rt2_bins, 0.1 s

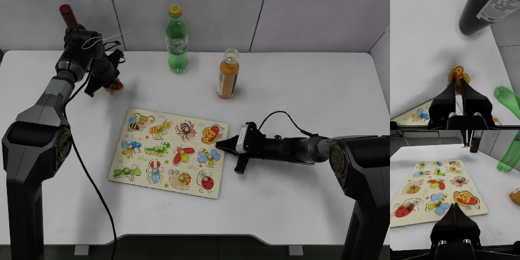R 362 -78 17, 24 85 -46, 96 -27 0, 0. L 528 236 69, 19 -2 -98, 83 -53 17, 11. Camera 9 -3 847, 44 0 -90, 1 -100 1

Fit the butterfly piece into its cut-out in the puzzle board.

0 128 128 128 128 128 128 255 119 130 128 132 132 137 255
